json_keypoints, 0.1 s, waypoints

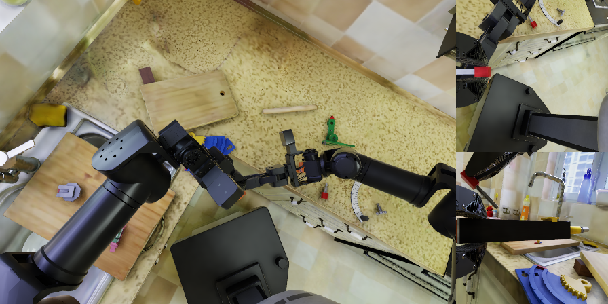R 356 -38 106, 14 98 -16, 17 -18 -97, 32. L 338 -35 186, -52 -41 -75, -38 90 -23, 15. Camera 363 79 799, 13 -20 -97, -36 -92 14
{"right": {"points": [339.7, -155.0, 125.2, 351.9, -32.9, 131.5, 360.5, -42.3, 81.1]}, "left": {"points": [400.3, 13.9, 275.6, 331.3, -19.6, 181.7, 344.8, -51.3, 189.7]}}

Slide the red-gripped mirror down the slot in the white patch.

{"right": {"points": [339.8, -154.9, 125.0, 354.5, -35.8, 115.8, 357.8, -39.4, 96.4]}, "left": {"points": [401.5, 13.1, 275.9, 335.8, -27.1, 183.4, 343.5, -45.0, 187.9]}}
